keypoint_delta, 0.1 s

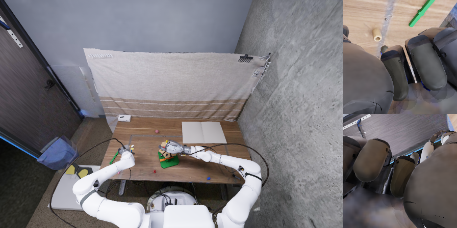R -52 992 544, -65 62 44, 68 73 -2, 42, tips -16 -141 237, -13 -188 237, 4 -138 136, 28 -137 128, 36 -151 114. L -353 1152 578, 5 100 4, -80 2 60, 56, tips -61 137 223, -59 202 224, -24 140 124, -1 144 121, 16 150 113. Camera 1317, 1 74 67, 100 -1 0

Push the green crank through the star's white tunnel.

R503497480491480504486495496t500500500i500500500m500500500r500500500l500500500 L466523495492500501505501504t500500500
